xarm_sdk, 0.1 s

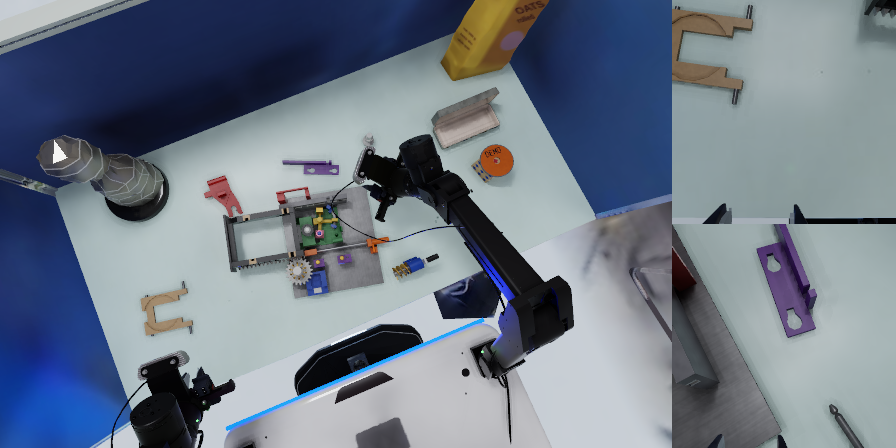R 471 -188 94, 42 48 -77, 73 -68 -3, 22. L 230 272 198, 48 -1 -88, -2 -100 0, 28. Camera 284 -35 968, 14 -6 -99, -37 -93 0
right.set_servo_cartesian([470.5, -188.0, 93.7, -178.0, -39.5, 45.7])
right.set_gripper_position(218)
left.set_servo_cartesian([229.5, 271.8, 198.1, 179.7, -28.5, -1.2])
left.set_gripper_position(269)

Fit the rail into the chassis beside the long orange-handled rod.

right.set_servo_cartesian([498.6, -173.2, 82.6, -178.3, -41.6, 53.0])
right.set_gripper_position(225)
left.set_servo_cartesian([229.5, 272.5, 194.3, 179.8, -27.7, -0.9])
